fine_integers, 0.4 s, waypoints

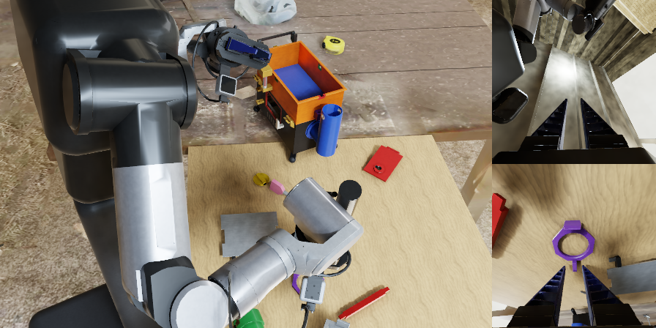R 268 -295 20, 16 20 -97, -77 63 0, 35. L 294 -9 352, -7 -92 39, 85 -27 -46, 28. Camera -108 -718 895, 32 61 -73, 89 -46 0
26843,-29467,1974,-12435,26229,1575,3470,29417,-905,35232,7495,11826,-18802,2828

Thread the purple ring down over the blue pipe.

26852,-29375,1662,-12498,26234,1593,3346,29408,-915,35247,7505,11815,-18798,2794
